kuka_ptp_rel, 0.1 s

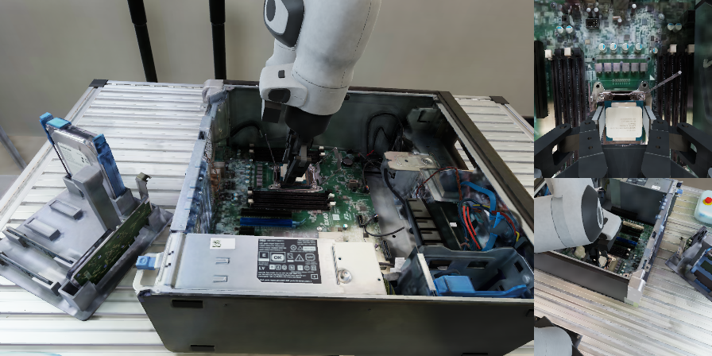R joints 4 3 8 -167 -36 165 73, 304 79 48, 0 -14 -99, -95 -31 5, 42. Camera 753 162 459, -69 -19 -70, -32 95 5

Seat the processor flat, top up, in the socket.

PTP_REL {A1 0.12, A2 0.14, A3 0.16, A4 0.23, A5 0.23, A6 -0.12, A7 0.05}
GRIP(1.9)
